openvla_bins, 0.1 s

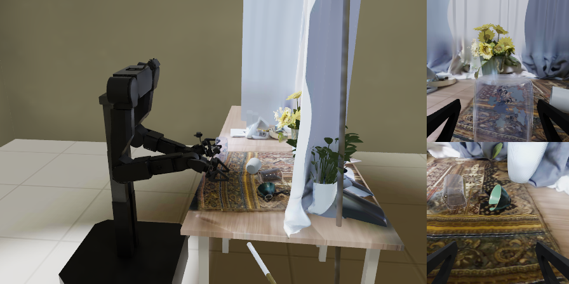R 60 147 1707, 92 38 7, -5 31 -95, 96. L 32 10 2111, 94 -33 -4, 7 33 -94, 94. Camera 825, 0 -94 -34

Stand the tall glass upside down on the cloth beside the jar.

143 126 139 129 120 127 227 126 119 126 130 128 144 254
